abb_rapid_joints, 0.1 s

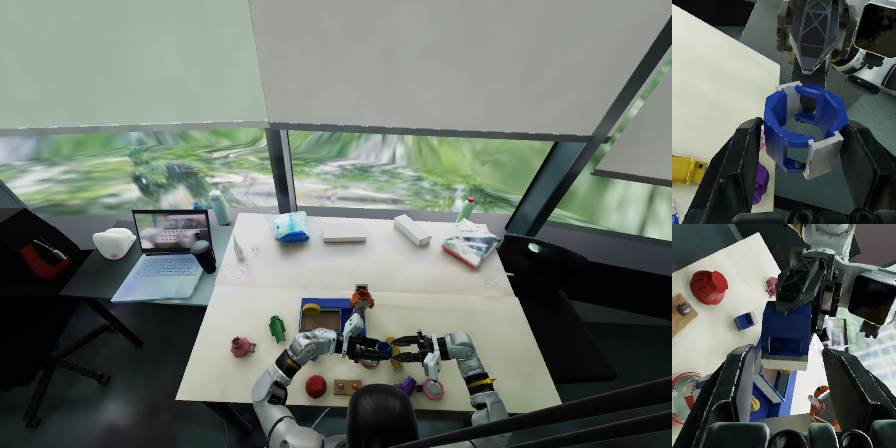R joints -44 -60 27 14 38 -54 75, 260 -78 204, -1 97 -25, 49 22 84, 38. L joints -54 44 -29 -5 -82 48 -36, 257 -45 198, -5 -99 -12, -86 -2 51, 40. Camera -73 66 1016, 70 4 -71, 6 -100 0
T_ROB_R: MoveAbsJ [-43.6,-59.7,26.5,14.3,38.3,-54.3,75.0], vmax, fine, tool0;
T_ROB_R: g_MoveTo 37.7;
T_ROB_L: MoveAbsJ [-53.8,44.1,-29.1,-4.8,-82.3,48.2,-35.7], vmax, fine, tool0;
T_ROB_L: g_MoveTo 39.7;

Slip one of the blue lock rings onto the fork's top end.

T_ROB_R: MoveAbsJ [-43.5,-59.9,26.7,14.4,38.3,-54.2,75.1], vmax, fine, tool0;
T_ROB_R: g_MoveTo 38.3;
T_ROB_L: MoveAbsJ [-52.9,46.6,-27.5,-5.8,-83.2,48.3,-34.4], vmax, fine, tool0;
T_ROB_L: g_MoveTo 0.0;
